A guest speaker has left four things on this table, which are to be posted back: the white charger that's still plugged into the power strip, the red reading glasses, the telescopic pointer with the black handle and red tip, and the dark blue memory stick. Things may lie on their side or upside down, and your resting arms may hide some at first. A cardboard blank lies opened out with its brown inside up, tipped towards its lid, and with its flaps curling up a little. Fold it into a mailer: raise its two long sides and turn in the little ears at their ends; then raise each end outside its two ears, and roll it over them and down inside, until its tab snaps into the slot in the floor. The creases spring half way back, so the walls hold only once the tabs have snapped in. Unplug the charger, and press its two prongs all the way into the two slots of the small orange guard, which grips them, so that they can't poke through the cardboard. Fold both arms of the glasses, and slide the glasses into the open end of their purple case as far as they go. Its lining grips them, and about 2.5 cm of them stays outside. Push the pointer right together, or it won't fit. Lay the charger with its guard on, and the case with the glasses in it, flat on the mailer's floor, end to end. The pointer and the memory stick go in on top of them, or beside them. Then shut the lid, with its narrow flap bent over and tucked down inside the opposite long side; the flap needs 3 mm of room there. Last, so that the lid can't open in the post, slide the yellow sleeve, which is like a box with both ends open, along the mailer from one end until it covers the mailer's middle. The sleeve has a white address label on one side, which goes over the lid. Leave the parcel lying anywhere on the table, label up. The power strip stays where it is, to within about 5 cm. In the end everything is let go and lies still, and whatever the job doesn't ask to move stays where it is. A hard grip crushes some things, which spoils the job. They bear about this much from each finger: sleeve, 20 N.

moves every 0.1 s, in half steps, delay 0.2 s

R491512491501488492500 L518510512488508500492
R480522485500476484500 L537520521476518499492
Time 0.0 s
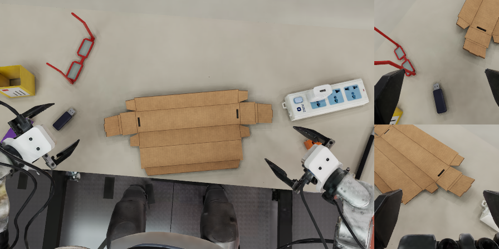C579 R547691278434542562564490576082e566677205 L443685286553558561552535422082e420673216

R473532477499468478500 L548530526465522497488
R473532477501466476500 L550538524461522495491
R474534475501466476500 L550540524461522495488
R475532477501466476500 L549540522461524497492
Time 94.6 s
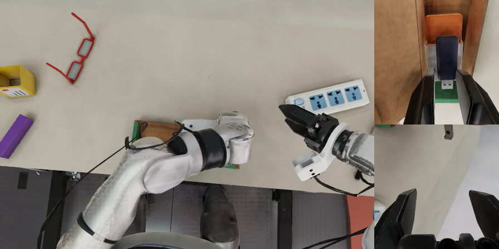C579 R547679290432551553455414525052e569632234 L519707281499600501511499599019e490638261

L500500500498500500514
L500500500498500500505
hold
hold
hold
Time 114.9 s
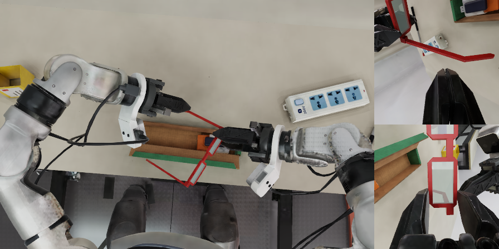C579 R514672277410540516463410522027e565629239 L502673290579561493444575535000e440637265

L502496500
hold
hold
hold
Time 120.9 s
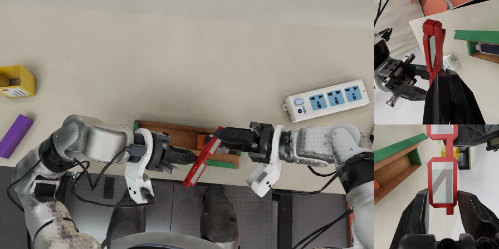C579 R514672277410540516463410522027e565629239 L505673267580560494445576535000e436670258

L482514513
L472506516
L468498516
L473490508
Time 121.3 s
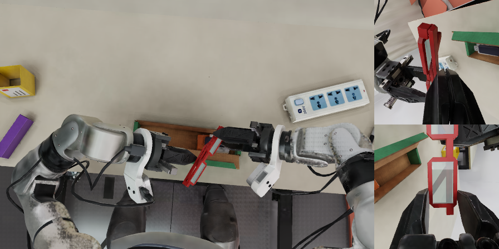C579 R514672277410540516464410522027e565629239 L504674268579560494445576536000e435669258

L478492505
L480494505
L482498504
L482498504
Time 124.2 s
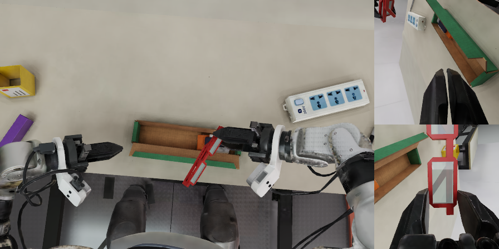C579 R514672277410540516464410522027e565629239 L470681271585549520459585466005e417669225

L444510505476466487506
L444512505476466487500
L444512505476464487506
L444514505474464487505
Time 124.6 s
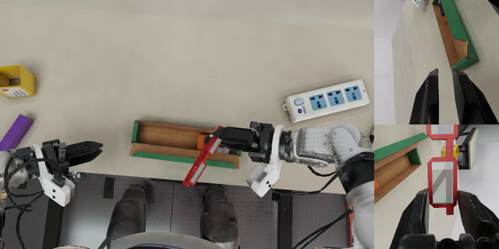C579 R514672277410540516464410522027e565629239 L460684272583546531475580446014e417669218

L444514505474464487507
L444514505474464487500
L442516504474464487506
L442516504474464487500
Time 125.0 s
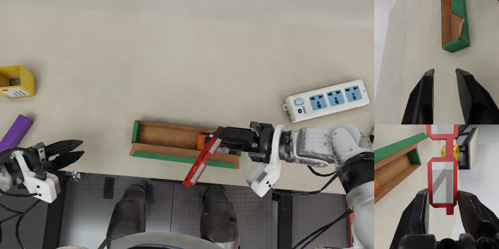C579 R514672277410540516464410522027e565629239 L452686273579547540491573432021e417668213

L442518502474464487506
L442518502472464488500
L442518502472464488506
L440518502472464488505
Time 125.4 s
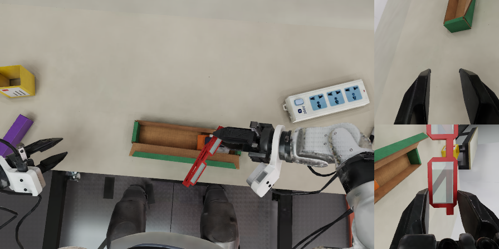C579 R514672277410540516464410522027e565629239 L441690274572548550515560421029e418666210

L440518502474464489507
L440518502472464490505
L440518502472464490506
L440518502472464488500
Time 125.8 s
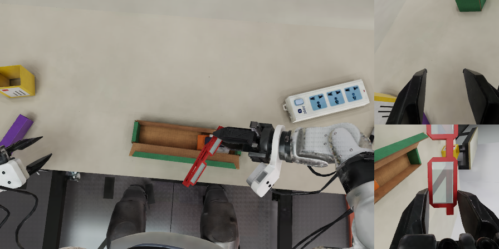C579 R514672277410540516464410522027e565629239 L432693275565552556534546418036e417665208

L439520500472464488500
L439520498472464488500
L439522498472464490500
L441522498470464488500
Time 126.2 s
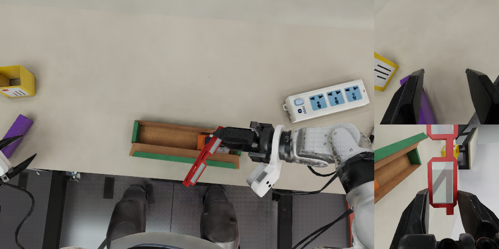C579 R514672277410540516464410522027e565629239 L420696276555557561556528422042e417663209

L445522497472466490500
L453520496475470491500
L461518495479476493500
L475510495487486496500
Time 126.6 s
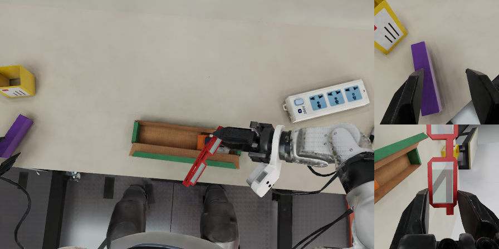C579 R514672277410540516464410522027e565629239 L410699277546564562573512433042e416661212

L479510495489488495500
L481508494490490497500
L479508497490490497500
L481508496490490497500
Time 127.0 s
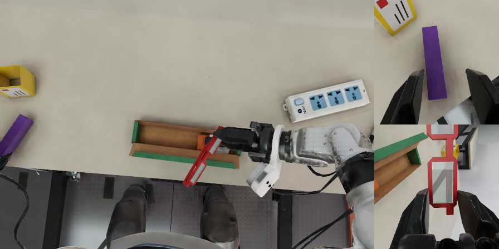C579 R514672277410540516464410522027e565629239 L406701277542567561580505440042e415661214

L481510496490490497500
L481510494488490498500
L483508494490492497500
L489506493492494499500
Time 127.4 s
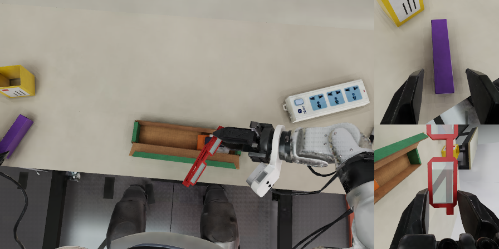C579 R514672277410540516464410522027e565629239 L403702277540569561583500444042e415661216

L495504495
L497502496
hold
hold
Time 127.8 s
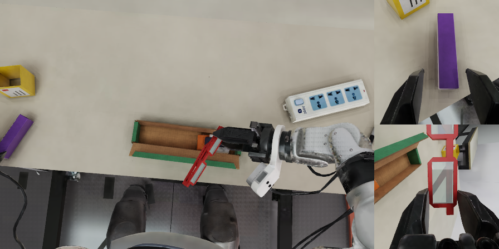C579 R514672277410540516464410522027e565629239 L401703277539570560585497448042e415661217

hold
hold
hold
hold
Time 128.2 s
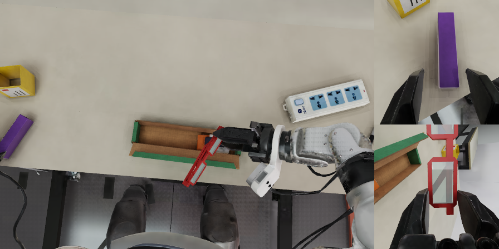C579 R514672277410540516464410522027e565629239 L401703277539570559585497448042e415660217

L512512511
L519522520500500498500
L521528521
L513524510
L509522507498498498500
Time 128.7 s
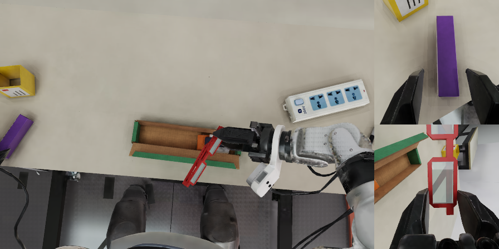C579 R514672277410540516464410522027e565629239 L403704279539570560585498447042e415661218

L509518509
L508518511
L505518509498496500500
L505518507
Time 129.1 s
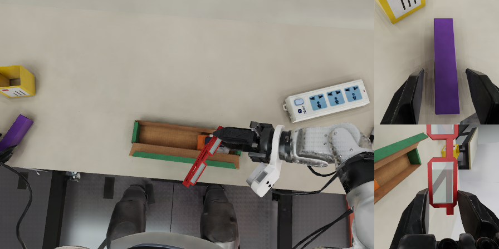C579 R514672277410540516464410522027e565629239 L405707282540570560585496447042e415663220

L507518507
L510514511
L505512507498500498500
L502508502
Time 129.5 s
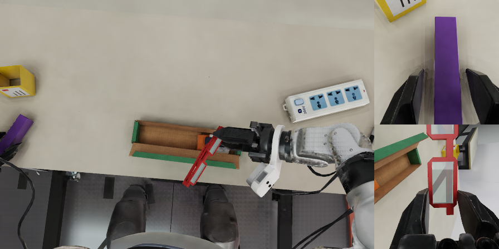C579 R514672277410540516464410522027e565629239 L406710283539570560586496449042e416665221

L498506498
L500504498
L500504498
L502504498500500500467
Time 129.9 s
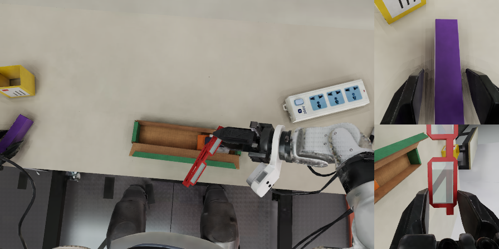C579 R514672277410540516464410522027e565629239 L407711284539570560586496449042e416665222

L500502500500500500467
L500500500500500500480
L500500500500500500489
L500500500500500500489
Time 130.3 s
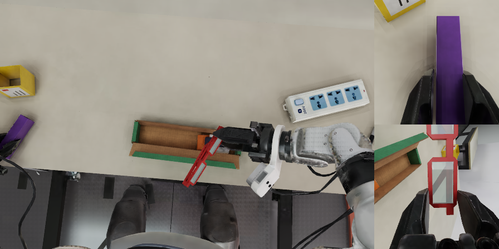C579 R514672277410540516464410522027e565629239 L407711284539570560586496449022e416665222

L500500500500500500489
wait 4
L500472500
L500444500
R493496505508508497490 L532440496503506492490
R487492512515514492490 L564446497508514485490
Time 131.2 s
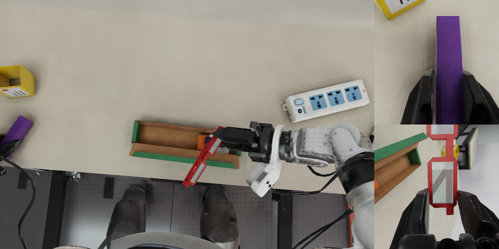C579 R514672277410540516464410522027e565628239 L406710283538572558586495449022e416664221

R482486519519522491490 L582456495510518481490
R488494514511516492490 L558468498508512487490
R488494514511516492490 L558468496508512487490
R486494518513518492490 L565468491508512485490
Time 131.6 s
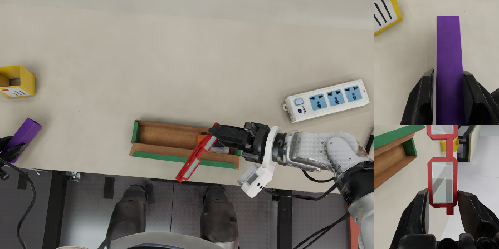C579 R512670279413542526461409517027e566626235 L415702280548568556582490443022e415660215

R483488520519522491490 L579464487508516481490
R490494515511518494490 L556470495508512487490
R490492515513518492490 L556472495506512487490
R488490518515518492490 L565472487506514485490
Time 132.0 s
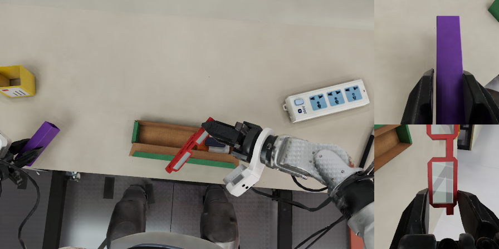C579 R509669281418544536458410513027e566625233 L425699278556563553577485437022e415659212

R485486520519522489490 L578468483506516481490
R490490515513516494490 L557474490506512485490
R490490515515516492490 L557474488504512485490
R488488518517518492490 L565472485504514485490
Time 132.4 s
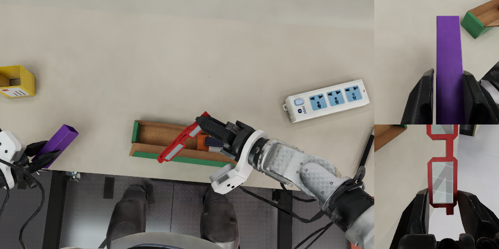C579 R507667284425544550454412510027e566624232 L437694276567556549568480430022e416660209

R482484519521520489490 L578468481506516481490
R488488514513516492490 L555476487504510487490
R497492510508510497490 L556476484504510485490
R503496506 L564474483504514485490
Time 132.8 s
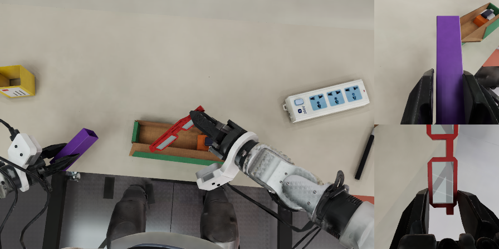C579 R504665287433543561450413506027e565622233 L448690273575548545560477424022e416660208

R503498504 L574470480504516481490
L556480484500512486490
L548482485500510488490
L545484486500510488490
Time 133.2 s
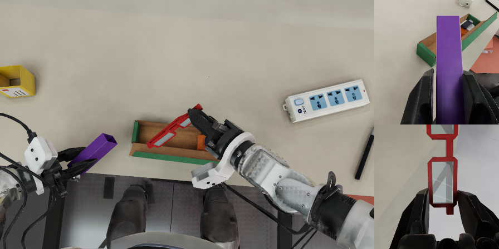C579 R504664287435542563450414506027e564622234 L458686271582542539552474419022e417661207

L545484486502510488490
L537488489501508490490
L529490492501506492490
L525490493499504492490
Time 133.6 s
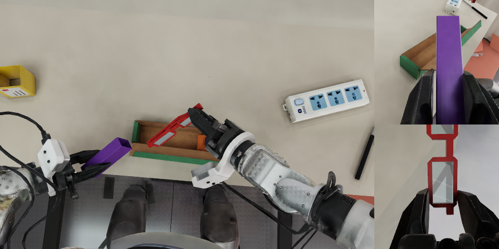C579 R504664288435542563450414506027e564622234 L465683269586537535546472416022e417662208

L523492491499504494490
L521492491499504494490
L521492493501504494490
L521492493499504494490
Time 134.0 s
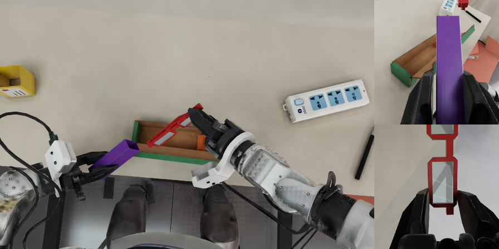C579 R504664288435542563450414506027e564622234 L469682268588534533543471415022e417662209

L515494494499504494490
L509496495
L506496497
L506496497
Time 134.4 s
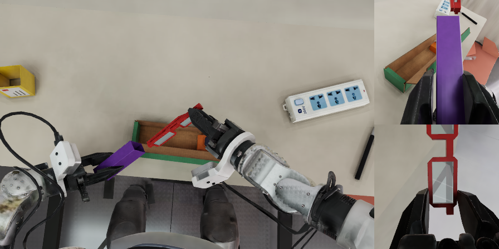C579 R504664288435542563450414506027e564622234 L471681267589532531541471414022e417663209

L504496497
L504498497
hold
hold
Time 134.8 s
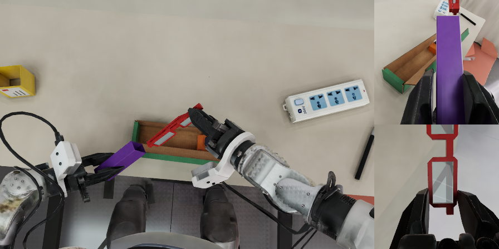C579 R504664288435542563450414506027e564622234 L471681267590532531541470414022e417663209

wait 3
L506500499
L512502500500504498490
L514502500497504496490
L512502502
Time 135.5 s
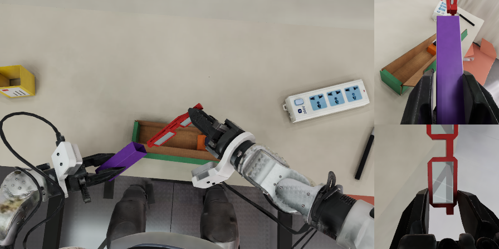C579 R504664288435542564450414506027e564622234 L472681267590531530539470413022e417663210

L509500507
L507500505
L502502502
hold
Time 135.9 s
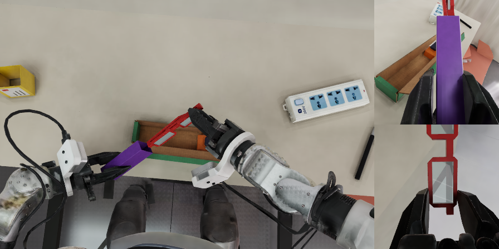C579 R504664288435542564450414506027e564622234 L475680267591529529538469413022e416664211

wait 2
L503500504
L507498505498502502490
L511496507
L513496506
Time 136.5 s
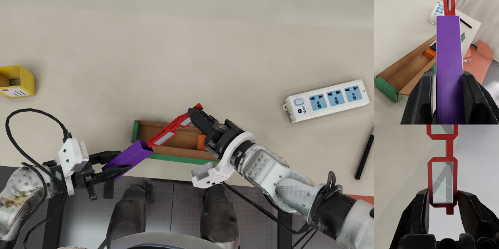C579 R504664288435542564450414506027e564622234 L475680268591530529538468413022e416664212

L511496505
L510494503
L511492505
L511492507
